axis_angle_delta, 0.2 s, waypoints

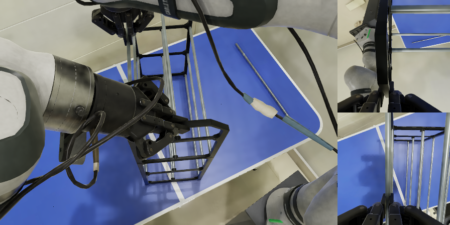R 547 -105 415, -2 0 -100, -46 -89 1, 8. L 276 -64 494, -35 -67 -66, 88 -47 0, 12. Camera 143 47 918, 35 -23 -91, -55 -84 0

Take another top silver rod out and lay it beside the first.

right position: 1.0 -0.7 -0.2; rotation: -0.17 -0.93 -0.32 0.7; gripper: 0.0
left position: -0.4 0.1 -0.1; rotation: 0.26 0.42 -0.87 0.9; gripper: 0.0
